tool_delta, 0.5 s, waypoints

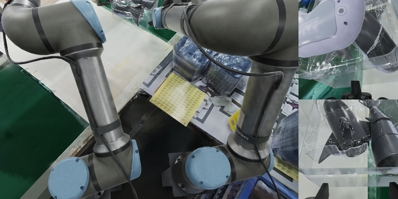R 42 631 767, -57 77 30, 46 0 89, 88. L -156 621 867, 74 66 6, -39 50 -77, 0. Camera 776, 3 90 44, 100 -3 0

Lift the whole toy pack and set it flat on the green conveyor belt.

R494530499503501495500 L500484525502499496500
